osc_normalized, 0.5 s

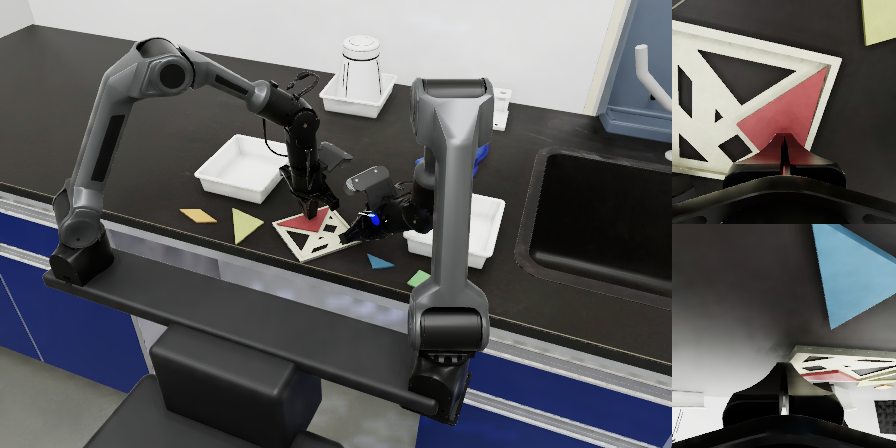R 319 -64 23, 37 67 -65, -88 48 0, 0. L 322 42 25, 8 -4 -100, 45 89 0, 0. Camera -515 -365 730, 72 30 -62, 39 -92 0

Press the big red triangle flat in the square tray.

[0.000, 0.000, 0.000, 0.000, 0.000, 0.000, 1.00, -0.149, 0.043, -0.018, 0.040, 0.060, -0.011, 1.00]
